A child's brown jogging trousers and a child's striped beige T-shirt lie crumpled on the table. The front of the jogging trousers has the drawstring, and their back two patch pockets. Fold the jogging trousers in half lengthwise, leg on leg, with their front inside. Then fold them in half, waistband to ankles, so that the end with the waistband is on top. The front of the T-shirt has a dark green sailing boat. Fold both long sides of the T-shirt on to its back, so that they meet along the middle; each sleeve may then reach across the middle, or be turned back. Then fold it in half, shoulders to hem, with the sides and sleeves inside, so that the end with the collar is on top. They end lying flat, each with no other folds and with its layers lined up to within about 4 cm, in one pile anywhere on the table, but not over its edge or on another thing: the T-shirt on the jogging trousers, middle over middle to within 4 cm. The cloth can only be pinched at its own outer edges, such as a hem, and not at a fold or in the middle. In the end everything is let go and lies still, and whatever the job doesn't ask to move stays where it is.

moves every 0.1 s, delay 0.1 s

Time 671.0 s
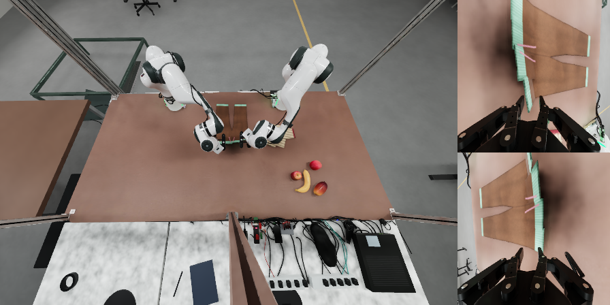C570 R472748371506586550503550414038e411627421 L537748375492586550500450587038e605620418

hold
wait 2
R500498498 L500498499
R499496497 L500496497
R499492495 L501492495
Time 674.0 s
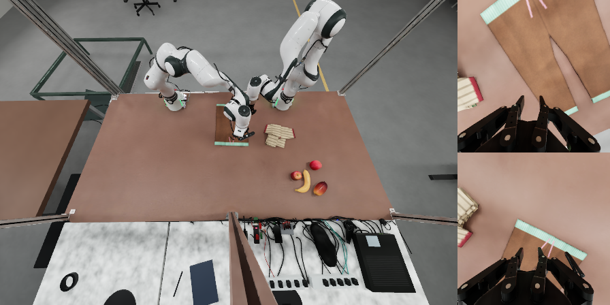C570 R523739375501600506409504459038e432635441 L540742433500600508413496549038e617595469

R543518499496527502500 L498497546497477500500
R539523499497524502500 L497497547498477501500
R535527499497521501500 L496497548498477501500
R529529499498517501500 L496499546498478501500
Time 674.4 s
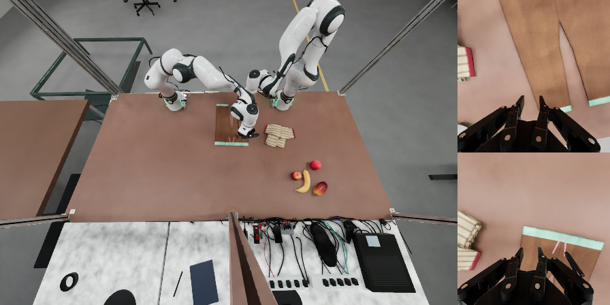C570 R534743376500600502401500483038e437645441 L541744447501600503404500529038e619594475

R525530499498514500500 L495501544498479501500
R518529500499510500500 L494506538499481502500
R513526500500507499500 L494509532500484502500
R509519499500505499500 L494508523501489502500
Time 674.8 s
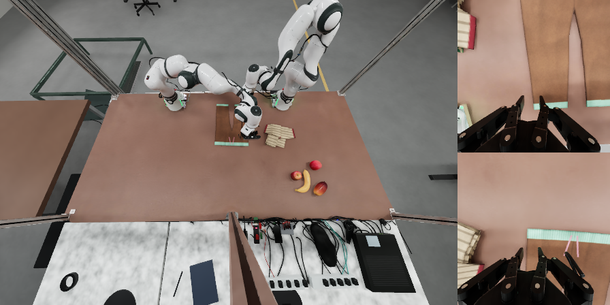C570 R539750376499600500400499494038e440655440 L541746459501600499400501509038e620594479

R507514498501504499500 L493510518502492501500
R507510498501503499500 L491512515502494501500
R506509498501503499500 L490513515503495501500
R505509499501503499500 L489514513503496500500
